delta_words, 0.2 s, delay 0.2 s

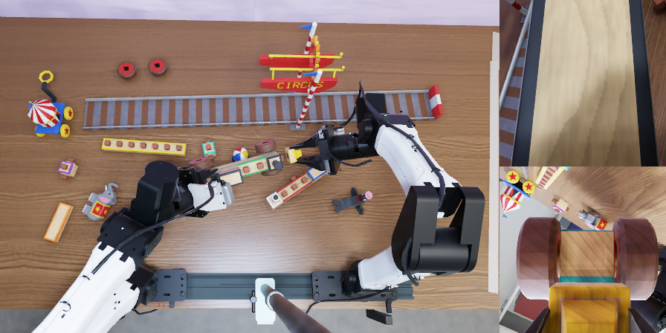R 125 761 253, -89 45 0, 25 50 -83, 31. L -60 745 191, 59 60 53, 25 50 -83, 31. Camera 912, 2 96 28, 100 -2 0

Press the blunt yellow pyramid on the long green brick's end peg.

R left 8 up 2 near 4 tipaway 0 close 31 L right 0 tipaway 0 close 31
